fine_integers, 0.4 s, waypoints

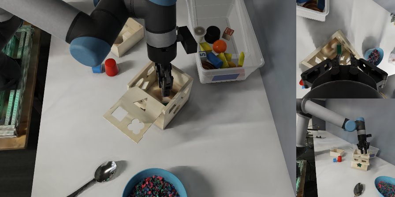R 607 -221 148, 5 -34 -94, 13 -93 34, 33. Camera 542 -604 841, 2 45 -89, 100 -6 -1
60686,-22137,14848,27838,1938,411,3349

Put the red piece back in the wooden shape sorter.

60663,-22130,17998,27853,1946,373,6033
